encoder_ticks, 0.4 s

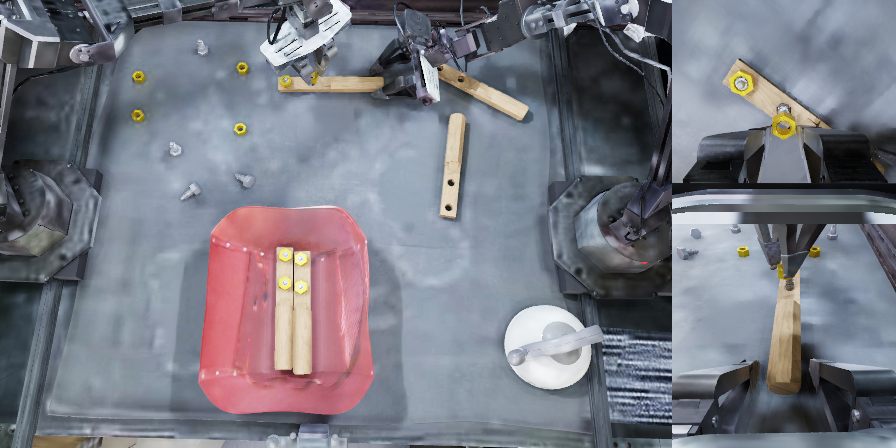R joints -57 28 28 93 49 -139, 283 -86 22, -9 84 -53, 100 10 -2, 40. L joints 33 38 -20 -1 72 -98, 272 25 52, 0 -1 -100, 64 -77 1, 18. Camera -246 -27 831, 30 1 -95, 3 -100 0
1394,2372,2362,3103,2607,472,40,2421,2475,1818,2038,2862,935,18

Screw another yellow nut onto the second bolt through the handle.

1394,2372,2362,3103,2607,472,39,2425,2469,1826,2039,2855,936,0
